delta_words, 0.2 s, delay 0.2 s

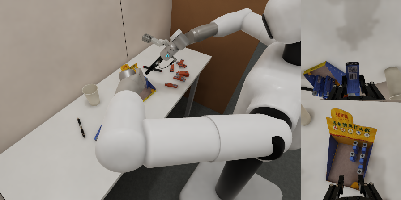R -19 598 767, -59 80 13, 41 15 90, 29. L -110 630 540, -12 90 41, -95 2 -32, 25. Camera 750, -1 74 67, 100 1 0

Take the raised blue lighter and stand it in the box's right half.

R right 1 up 46 near 18 tipnear 11 ccw 15 tipleft 1 open 1 L right 35 up 27 away 32 tipaway 11 ccw 2 tipleft 2 close 25
